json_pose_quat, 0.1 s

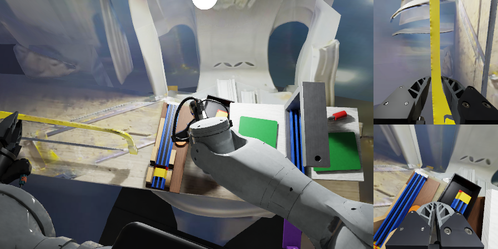R 357 95 53, 37 25 -89, 58 -82 0, 0. L 195 491 157, 93 19 -30, -30 -3 -95, 22. Camera 88 22 992, 27 10 -96, 35 -94 0
{"right": {"position": [0.357, 0.095, 0.053], "rotation": [0.067, -0.928, -0.295, -0.220], "gripper": 0.000}, "left": {"position": [0.195, 0.491, 0.157], "rotation": [0.465, -0.616, 0.520, -0.365], "gripper": 0.022}}

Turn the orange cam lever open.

{"right": {"position": [0.348, 0.087, 0.051], "rotation": [0.068, -0.928, -0.295, -0.217]}, "left": {"gripper": 0.000}}
